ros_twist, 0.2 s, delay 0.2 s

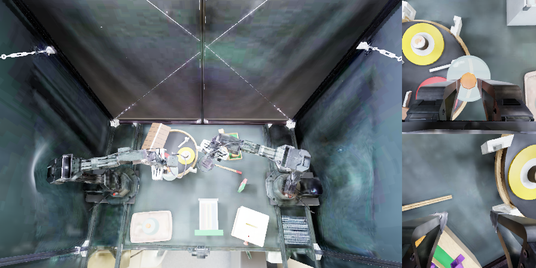R 141 -46 172, -4 17 -98, 49 86 13, 55. L 55 177 207, -1 -35 -94, -100 0 1, 22. Camera -221 -1 1245, 42 1 -91, 1 -100 0

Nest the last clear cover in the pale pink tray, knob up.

right_twist: {linear: {x: 0.053, y: 0.104, z: -0.008}, angular: {x: 0.01, y: -0.17, z: 0.74}}
right_gripper: {position: 0.055}
left_twist: {linear: {x: -0.121, y: 0.080, z: -0.007}, angular: {x: -0.01, y: 0.01, z: -0.07}}
left_gripper: {position: 0.008}
